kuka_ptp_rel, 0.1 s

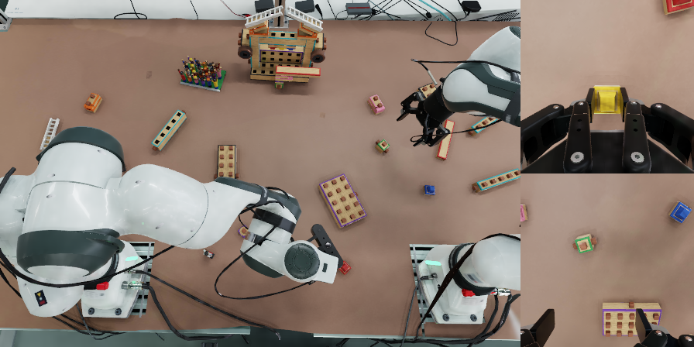R joints 4 -19 11 -149 23 127 66, 367 -363 213, -11 24 -96, -91 -41 0, 87. L joints -63 25 -24 -126 30 152 -51, 11 -57 59, 6 -11 -99, -87 -49 0, 30. Camera -49 58 1044, 33 1 -95, 1 -100 -1

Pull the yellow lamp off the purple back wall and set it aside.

R: PTP_REL {A1 -0.37, A2 0.66, A3 -0.11, A4 0.81, A5 -0.75, A6 -0.24, A7 -0.16}
R: GRIP(86.4)
L: PTP_REL {A1 -0.04, A2 0.12, A3 0.06, A4 0.03, A5 -0.04, A6 0.07, A7 0.05}
L: GRIP(0.0)
